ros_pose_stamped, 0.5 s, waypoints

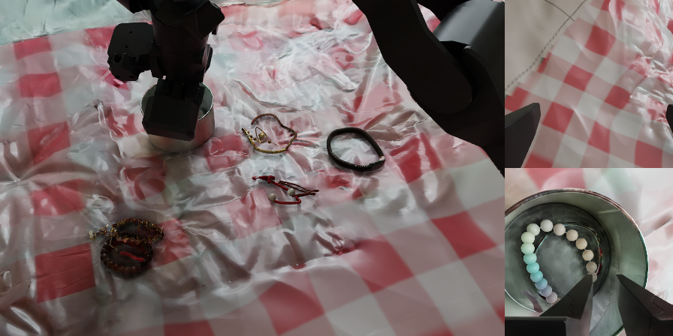R 545 -218 51, 34 -16 -93, 61 -71 34, 16. L 353 309 293, 78 1 -63, 1 -100 0, 86. Camera 125 16 465, 48 -41 -78, -64 -76 0
right_pose: {position: {x: 0.5449, y: -0.2179, z: 0.0507}, orientation: {x: 0.916, y: 0.353, z: 0.132, w: 0.136}}
right_gripper: {position: 0.0157}
left_pose: {position: {x: 0.3528, y: 0.3093, z: 0.2931}, orientation: {x: -0.903, y: -0.003, z: -0.431, w: 0.004}}
left_gripper: {position: 0.0860}

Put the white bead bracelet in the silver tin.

right_pose: {position: {x: 0.5459, y: -0.2177, z: 0.0771}, orientation: {x: 0.915, y: 0.351, z: 0.140, w: 0.137}}
right_gripper: {position: 0.0167}
left_pose: {position: {x: 0.3528, y: 0.3093, z: 0.2931}, orientation: {x: -0.902, y: -0.003, z: -0.431, w: 0.004}}
